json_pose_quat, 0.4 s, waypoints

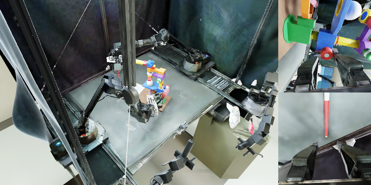R 356 -25 62, 21 -14 -97, 57 82 0, 46. L -112 -15 116, 31 -95 -2, 29 8 95, 30. Camera -682 661 1017, 54 -46 -71, -66 -75 0
{"right": {"position": [0.356, -0.025, 0.062], "rotation": [0.120, 0.297, 0.947, -0.037], "gripper": 0.046}, "left": {"position": [-0.112, -0.015, 0.116], "rotation": [0.701, 0.679, 0.218, 0.007], "gripper": 0.030}}

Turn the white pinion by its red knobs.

{"right": {"rotation": [0.120, 0.299, 0.946, -0.041]}, "left": {"position": [-0.109, -0.014, 0.121], "rotation": [0.692, 0.636, 0.323, -0.108], "gripper": 0.000}}
